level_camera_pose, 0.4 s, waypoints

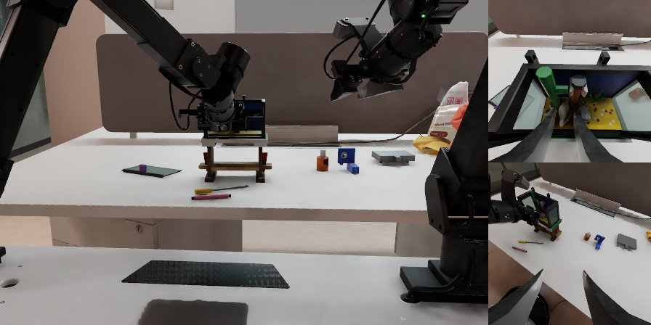R 187 62 787, -37 57 73, 89 0 45, 59. L -45 146 949, 3 50 87, 100 0 -4, 27. Camera 264, 0 23 97, 100 0 0
R547516447463557573589500545059 L489537487503550587600500496027

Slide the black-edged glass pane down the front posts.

R547515447463557573589500545060 L486530475509551585599502488026
